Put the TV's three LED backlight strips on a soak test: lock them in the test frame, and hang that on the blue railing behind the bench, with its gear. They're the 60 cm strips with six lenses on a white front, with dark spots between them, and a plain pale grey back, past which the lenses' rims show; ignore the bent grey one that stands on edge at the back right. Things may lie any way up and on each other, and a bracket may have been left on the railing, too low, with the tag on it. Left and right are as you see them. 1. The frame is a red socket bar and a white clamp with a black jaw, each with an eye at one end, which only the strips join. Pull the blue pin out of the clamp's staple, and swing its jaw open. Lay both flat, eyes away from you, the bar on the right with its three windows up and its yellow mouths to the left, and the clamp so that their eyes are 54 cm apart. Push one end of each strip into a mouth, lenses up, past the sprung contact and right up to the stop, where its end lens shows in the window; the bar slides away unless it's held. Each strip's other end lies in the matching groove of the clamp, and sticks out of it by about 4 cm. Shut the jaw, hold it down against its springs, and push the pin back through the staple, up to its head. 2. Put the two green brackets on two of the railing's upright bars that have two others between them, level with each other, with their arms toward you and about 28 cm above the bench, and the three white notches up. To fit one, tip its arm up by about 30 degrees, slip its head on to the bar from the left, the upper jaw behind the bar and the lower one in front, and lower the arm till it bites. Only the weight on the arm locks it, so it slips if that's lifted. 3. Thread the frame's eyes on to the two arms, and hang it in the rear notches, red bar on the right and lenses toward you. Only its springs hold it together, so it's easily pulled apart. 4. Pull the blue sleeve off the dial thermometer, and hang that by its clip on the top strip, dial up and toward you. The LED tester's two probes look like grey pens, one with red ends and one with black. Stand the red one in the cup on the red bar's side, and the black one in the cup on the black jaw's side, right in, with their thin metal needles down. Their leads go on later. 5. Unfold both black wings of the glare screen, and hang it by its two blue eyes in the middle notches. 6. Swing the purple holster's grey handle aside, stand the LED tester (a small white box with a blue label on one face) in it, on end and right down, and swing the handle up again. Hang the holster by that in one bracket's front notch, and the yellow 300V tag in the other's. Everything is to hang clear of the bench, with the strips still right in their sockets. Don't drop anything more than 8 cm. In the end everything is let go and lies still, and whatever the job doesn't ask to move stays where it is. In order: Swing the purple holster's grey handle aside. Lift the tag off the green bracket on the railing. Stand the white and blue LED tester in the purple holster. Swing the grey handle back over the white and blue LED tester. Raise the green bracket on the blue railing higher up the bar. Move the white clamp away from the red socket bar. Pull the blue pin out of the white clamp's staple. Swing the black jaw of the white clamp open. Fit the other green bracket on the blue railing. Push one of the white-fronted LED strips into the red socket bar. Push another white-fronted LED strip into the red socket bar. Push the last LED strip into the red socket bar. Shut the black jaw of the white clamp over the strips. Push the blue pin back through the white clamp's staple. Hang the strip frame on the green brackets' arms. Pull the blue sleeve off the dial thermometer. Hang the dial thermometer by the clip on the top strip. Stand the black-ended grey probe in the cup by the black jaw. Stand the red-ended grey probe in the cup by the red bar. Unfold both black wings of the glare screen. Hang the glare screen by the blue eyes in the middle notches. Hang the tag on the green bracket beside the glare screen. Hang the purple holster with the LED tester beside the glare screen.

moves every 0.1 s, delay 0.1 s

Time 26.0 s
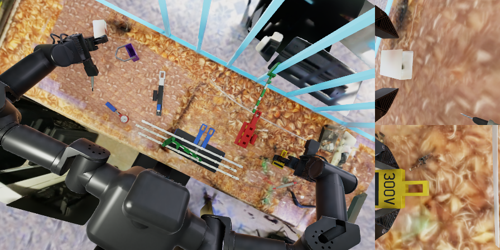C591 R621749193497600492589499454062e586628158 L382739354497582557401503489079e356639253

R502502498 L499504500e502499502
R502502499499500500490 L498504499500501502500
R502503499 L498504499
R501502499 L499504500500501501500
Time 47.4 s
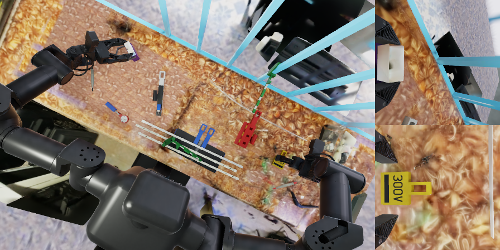C591 R623744193496599489589499455081e585625160 L426731337573558536545499411059e353644249

L499504499
L499504498
L499504498
L499504498
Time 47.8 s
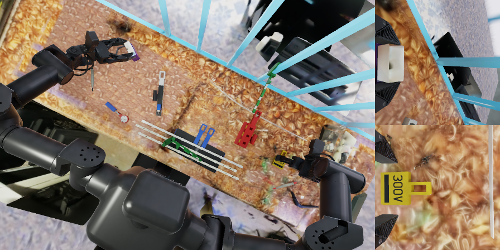C591 R623744193496599489589499455081e585625160 L426731338573558537545499411059e353644249

L499504498
L500500500
hold
hold
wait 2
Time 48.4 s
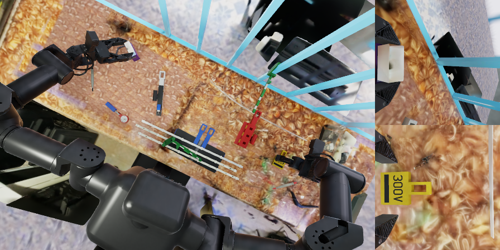C591 R623744193496599489589499455081e585625160 L426731338573558537545499411059e353644249

L500500500500500500517
L500500500500500500517
L500500500500500500515
L500499500501500499507
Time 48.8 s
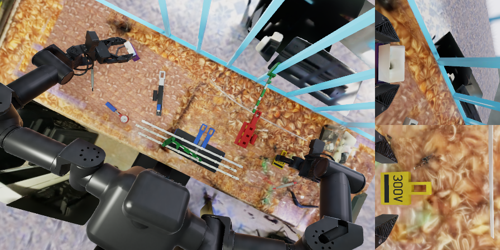C591 R623744193496599489589499455081e585625160 L426732337573558536545499411071e353644249

hold
hold
L500498502
L501498502
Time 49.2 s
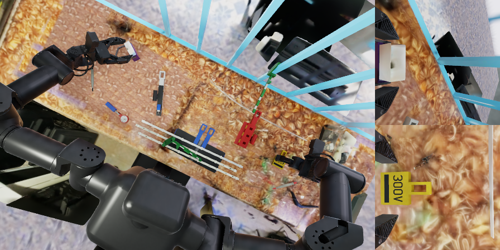C591 R623744193496599489589499455081e585625160 L426732337573558537545499411075e353643249

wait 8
L486483493
L471467485
L469474488501500501460
L479489491501500500460
L487496491500500499460
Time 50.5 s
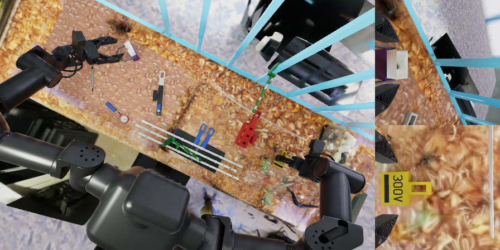C591 R623744193496599489589499455081e585625160 L417722333574556537545500411048e350635244

L486497492500500499460
L486495493500500498463
L485496493500500499475
L486496494501500499491
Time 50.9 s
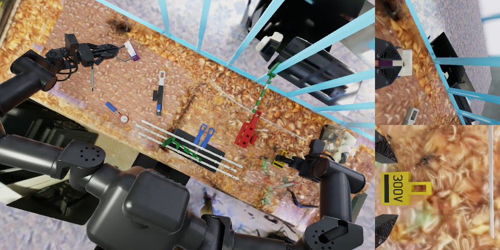C591 R623744193496599489589499455081e585625160 L413720331576554537545499410000e350633242

L488502495
L488509495500500499500
L489512495500500499500
L489514494500500499500
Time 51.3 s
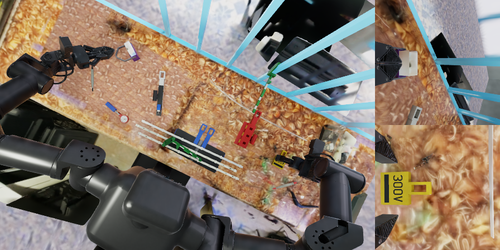C591 R623744193496599489589499455081e585625160 L409720329577552538544500410000e350633241

L490513493500500498500
L489513494
L489514494500500499500
L491512495
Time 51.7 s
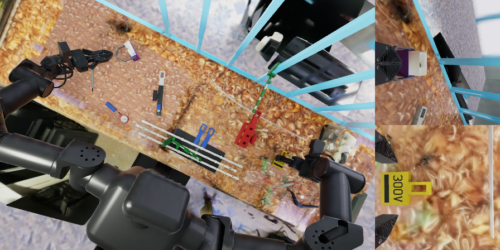C591 R623744193496599489589499455081e585625160 L405725327578550539544500410000e350636242

L493514495500500499500
L494515496
L495518496
L496517496500500499500
